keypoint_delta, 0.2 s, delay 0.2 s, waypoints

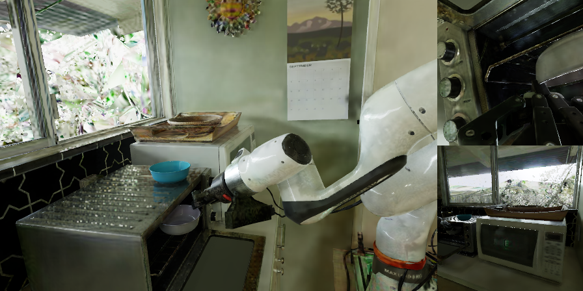R -75 319 681, -65 56 51, -72 -24 -66, 2. Camera 517, -1 22 98, 100 4 0

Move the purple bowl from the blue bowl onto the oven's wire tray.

R500500500519505518480493482
